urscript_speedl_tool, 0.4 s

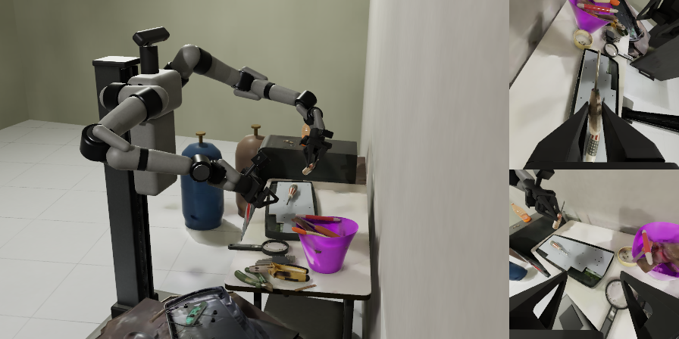R 41 655 1595, 74 44 50, 45 22 -86, 85. L 196 661 1848, -21 71 -67, -93 -35 -7, 20. Camera 833, 0 34 94, 100 0 0

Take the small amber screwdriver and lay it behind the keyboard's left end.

speedl(in_tool([-0.057, 0.107, -0.055, -0.86, -0.58, -0.54]), a=5) # right
rq_move(12) # right
speedl(in_tool([-0.156, -0.162, -0.061, 0.70, -0.86, 0.13]), a=5) # left
rq_move(255) # left
